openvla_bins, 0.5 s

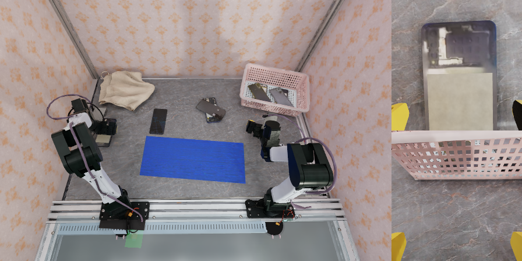R 324 -30 1049, 9 -53 85, 98 19 2, 93. L -455 -7 1049, -3 13 99, 100 7 2, 90. Camera 945, 2 -50 -86

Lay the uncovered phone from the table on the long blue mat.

128 128 128 128 128 128 255 129 132 133 125 130 126 249
